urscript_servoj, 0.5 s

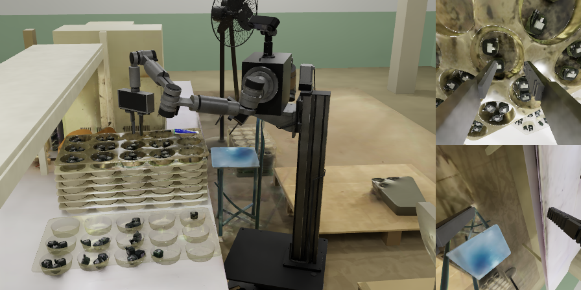R joints 95 -40 -98 -129 36 87 -55, 394 -408 58, 55 -1 -84, 84 -2 55, 92. L joints -15 54 -5 -77 -99 106 66, 553 413 286, 1 0 -100, -95 31 -1, 35. Torso joints 652. Base. Head 59 43. Camera -272 2158 921, 25 -91 -34, -96 -26 0
servoj([1.6648, -0.7057, -1.7154, -2.2589, 0.6331, 1.5132, -0.9577]) # right
rq_move(0) # right
servoj([-0.2665, 0.9363, -0.0917, -1.3398, -1.7203, 1.8573, 1.1507]) # left
rq_move(157) # left
set_torso([0.652])
set_base([0.000, 0.000, 0.0000])
set_head([1.0361, 0.7517])

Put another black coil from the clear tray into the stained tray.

servoj([-0.2730, 0.8715, -0.0880, -1.3882, -1.7296, 1.8616, 1.1381]) # left
rq_move(162) # left
set_base([0.000, 0.000, 0.0007])
